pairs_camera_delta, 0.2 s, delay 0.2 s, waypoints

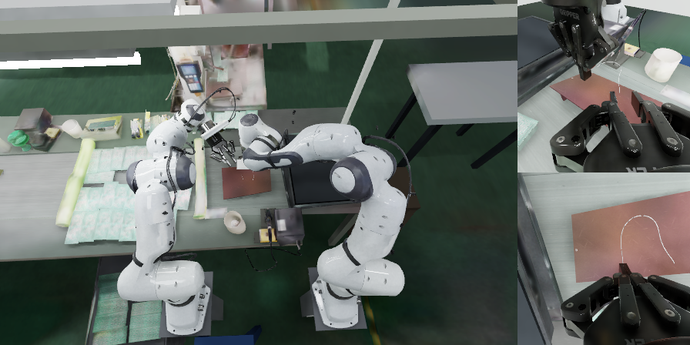R -29 -25 1282, 1 49 87, -100 3 0, 0. L -128 -46 1278, 59 80 7, -75 58 -32, 28. Camera 1217, -1 -49 -87

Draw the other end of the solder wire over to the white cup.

R: position x=+0 y=+0 z=-1 rotation rx=-0.2 ry=+0.0 rz=-0.1 grip=-1 | L: position x=+8 y=+11 z=+1 rotation rx=+0.2 ry=+0.0 rz=-0.2
